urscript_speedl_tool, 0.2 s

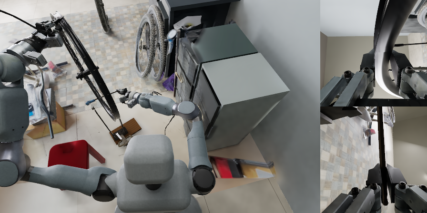R -347 1088 842, -79 29 54, -15 -95 29, 8. L -408 431 703, 38 0 93, 0 100 0, 19. Camera 1574, -2 84 54, 100 2 0

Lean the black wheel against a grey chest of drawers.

speedl(in_tool([0.125, -0.054, 0.006, 0.06, 0.38, -0.12]), a=5) # right
rq_move(255) # right
speedl(in_tool([0.000, 0.000, 0.000, 0.00, 0.00, 0.00]), a=5) # left
rq_move(255) # left
